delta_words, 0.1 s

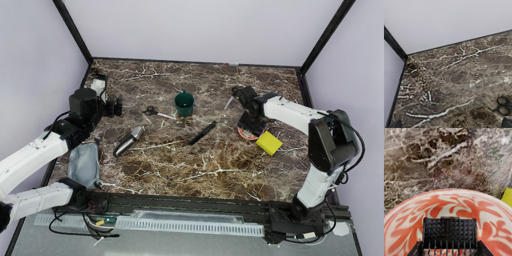R 255 819 436, 9 99 14, 85 0 -53, 48. L -308 647 488, 2 42 91, 97 21 -12, 91. Camera 866, 1 88 48, 100 -1 0

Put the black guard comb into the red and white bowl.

R right 0 close 39 L right 0
